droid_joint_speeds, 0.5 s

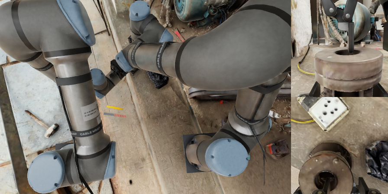R joints -51 -121 -110 -39 90 84, 521 -34 107, -1 -1 -100, -71 -70 1, 48. L joints -85 -147 -123 -95 -40 184, 544 -13 43, 71 -71 -6, -71 -71 0, 81. Camera 78 -3 909, 24 -5 -97, -7 -100 4

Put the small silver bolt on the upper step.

[0.00, 0.00, -0.01, 0.01, 0.00, 0.00, 0.47, 0.00, 0.00, 0.00, 0.00, -0.01, 0.00, 0.08]
